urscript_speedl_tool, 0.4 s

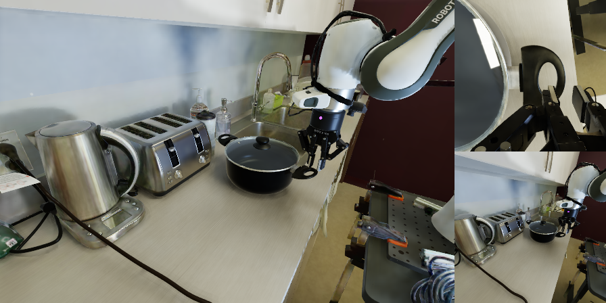R 254 309 525, 0 100 1, 69 1 -72, 22. Camera 450, 1 46 89, 100 -3 0

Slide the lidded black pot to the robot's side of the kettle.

speedl(in_tool([0.000, 0.010, 0.013, 0.00, 0.01, -0.06]), a=5)
rq_move(192)
